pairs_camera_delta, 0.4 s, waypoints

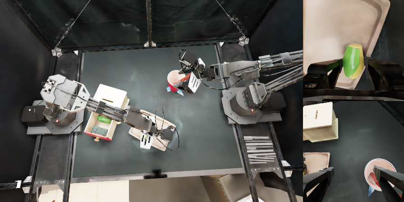R 115 -95 793, -66 5 75, 40 -82 41, 67. L -27 173 903, 1 36 93, -17 92 -36, 38. Camera 926, -2 -37 -93

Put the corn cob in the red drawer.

R: rotation rx=+0.0 ry=+0.1 rz=-0.1 | L: position x=-2 y=-7 z=-14 rotation rx=+0.1 ry=-0.4 rz=+0.3 grip=-16
